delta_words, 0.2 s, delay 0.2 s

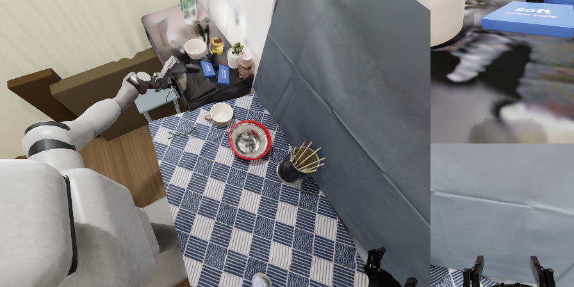R 423 550 -76, 78 31 55, 59 -7 -80, 69. L -142 869 721, 75 54 39, 47 -1 -88, 56. Camera 849, 0 92 40, 100 0 0

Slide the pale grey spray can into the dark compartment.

R right 0 tipaway 0 open 1 L up 1 away 1 tipaway 0 open 14
